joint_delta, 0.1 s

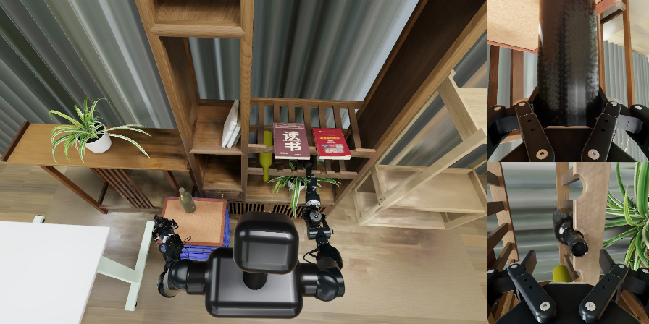R joints 23 -8 68 44 31 11 5, 569 -314 -359, 99 -3 -16, -16 1 -99, 87. L joints 2 5 -85 -45 -130 -13 17, 331 511 -528, 69 53 -49, -61 80 0, 68. Camera -111 30 897, 52 2 -85, 5 -100 0

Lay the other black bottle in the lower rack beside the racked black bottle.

R430462464621524474551501 L512504500471502489481460
